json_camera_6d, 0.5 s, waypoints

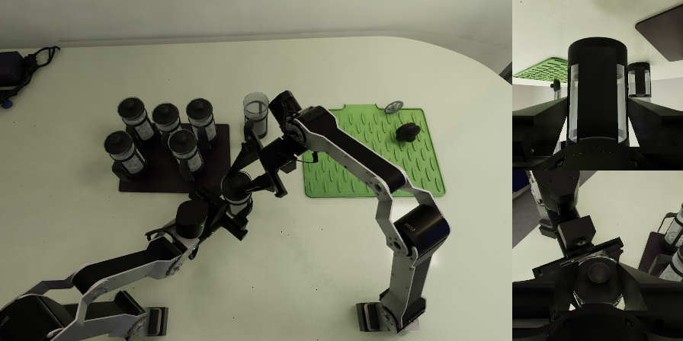R -44 26 710, -80 53 29, -41 -82 40, 47. L -43 64 797, 58 -45 68, -77 -58 28, 69. Camera 867, -1 -42 -91
{"right": {"position": [-0.044, 0.026, 0.710], "rotation": [-0.448, -0.198, -0.872, -0.408, -0.823, 0.396], "gripper": 0.047}, "left": {"position": [-0.043, 0.064, 0.797], "rotation": [-0.271, 0.684, 0.677, -0.768, -0.577, 0.276], "gripper": 0.069}}

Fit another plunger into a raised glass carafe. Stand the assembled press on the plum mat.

{"right": {"position": [0.044, -0.012, 0.715], "rotation": [-0.470, 0.022, -0.882, -0.470, -0.852, 0.229], "gripper": 0.048}, "left": {"position": [-0.105, 0.059, 0.806], "rotation": [-0.229, 0.712, 0.663, -0.837, -0.492, 0.240], "gripper": 0.027}}
